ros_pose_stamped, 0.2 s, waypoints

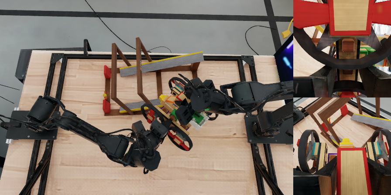R 37 -94 257, 38 60 -70, 74 -66 -16, 31. L -31 -54 197, 73 -65 -20, 14 -14 98, 31. Camera -289 24 1029, 40 0 -92, 2 -100 1
right_pose: {position: {x: 0.0374, y: -0.0936, z: 0.2571}, orientation: {x: -0.853, y: -0.349, z: -0.317, w: 0.225}}
right_gripper: {position: 0.0311}
left_pose: {position: {x: -0.0312, y: -0.0545, z: 0.1967}, orientation: {x: 0.708, y: 0.313, z: 0.261, w: 0.577}}
left_gripper: {position: 0.0311}

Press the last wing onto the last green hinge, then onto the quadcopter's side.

right_pose: {position: {x: 0.0333, y: -0.0911, z: 0.2596}, orientation: {x: -0.851, y: -0.352, z: -0.312, w: 0.235}}
right_gripper: {position: 0.0120}
left_pose: {position: {x: -0.0280, y: -0.0551, z: 0.1964}, orientation: {x: 0.706, y: 0.317, z: 0.264, w: 0.576}}
left_gripper: {position: 0.0123}
